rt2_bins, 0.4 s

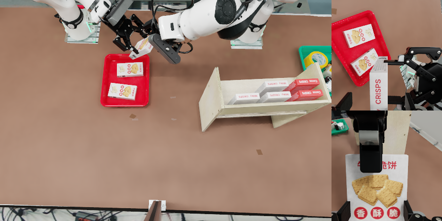R 358 -80 362, 34 69 -64, 90 -44 0, 75. L 372 -39 401, -28 -59 -76, -32 -69 65, 80. Camera 866 21 1045, -32 0 -95, -2 100 1

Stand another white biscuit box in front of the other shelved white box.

0 128 128 128 128 128 128 41 128 127 128 128 128 128 25
